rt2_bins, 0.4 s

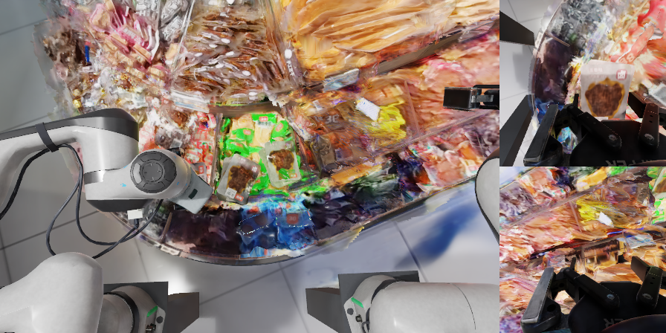R 349 -370 1295, 50 0 -87, 1 100 1, 88. L 318 164 939, 21 2 -98, 97 10 21, 81. Camera 78 9 1852, 28 -1 -96, -4 -100 0

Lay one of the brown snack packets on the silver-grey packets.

0 128 128 128 128 128 128 0 127 128 127 128 128 129 69
